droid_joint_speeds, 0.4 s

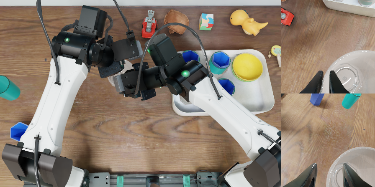R joints 38 97 82 -36 -41 -63, 278 100 250, -1 81 -59, 90 26 34, 31. L joints -15 95 96 -67 19 57, 356 104 260, 29 -41 -87, -94 -29 -17, 9. Camera 35 51 906, 32 -1 -95, -1 -100 1

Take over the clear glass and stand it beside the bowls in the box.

[-0.01, 0.00, 0.00, 0.01, -0.02, -0.01, 1.00, 0.00, 0.00, 0.00, 0.00, 0.00, 0.00, 1.00]
